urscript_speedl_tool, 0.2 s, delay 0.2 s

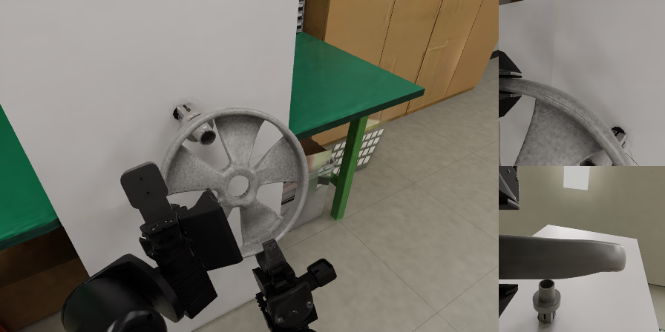R 24 535 445, -29 -89 34, -31 42 85, 72. L -146 456 424, -32 42 85, 89 -17 42, 14. Camera 559, 0 63 78, 100 0 0

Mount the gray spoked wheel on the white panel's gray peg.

speedl(in_tool([-0.034, 0.040, -0.053, -0.55, -0.04, 0.14]), a=5) # right
rq_move(75) # right
speedl(in_tool([0.038, 0.000, 0.006, 0.02, 0.12, 0.12]), a=5) # left
rq_move(255) # left
